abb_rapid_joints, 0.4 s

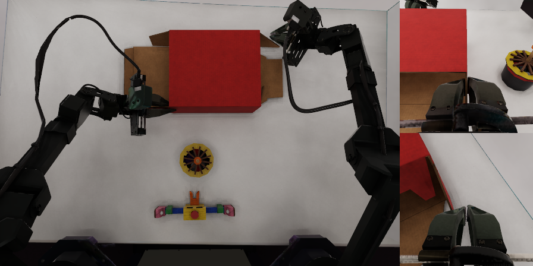R joints -7 56 -32 -133 -58 88, 619 -229 58, 31 60 -74, 88 -48 -2, 0. L joints -6 36 14 108 -62 -48, 415 61 84, -1 -85 -53, -100 0 1, 3. Camera 298 -4 854, 7 -1 -100, -1 -100 1
T_ROB_R: MoveAbsJ [-7.5,55.8,-32.4,-132.8,-58.1,88.1], vmax, fine, tool0;
T_ROB_R: g_MoveTo 0.0;
T_ROB_L: MoveAbsJ [-6.0,36.2,13.5,107.6,-61.8,-48.3], vmax, fine, tool0;
T_ROB_L: g_MoveTo 2.6;

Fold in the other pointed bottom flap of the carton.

T_ROB_R: MoveAbsJ [-7.8,50.8,-18.4,-129.0,-54.4,76.5], vmax, fine, tool0;
T_ROB_L: MoveAbsJ [-5.6,36.7,13.3,107.6,-61.6,-47.5], vmax, fine, tool0;
T_ROB_L: g_MoveTo 0.0;
